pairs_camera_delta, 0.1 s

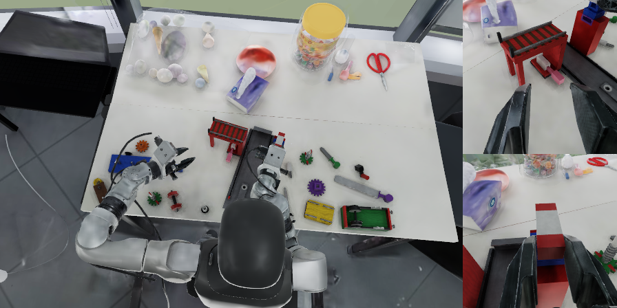R 140 -22 944, 33 -72 61, 93 34 -11, 20. L -124 2 903, 73 -36 58, 60 74 -31, 31. Camera 993, 2 -39 -92

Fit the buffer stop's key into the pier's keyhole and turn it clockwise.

R: position x=-1 y=+2 z=-2 rotation rx=+0.0 ry=+0.5 rz=+0.2 grip=-13 | L: position x=+0 y=+0 z=+0 rotation rx=+0.1 ry=+0.0 rz=+0.0 grip=+1
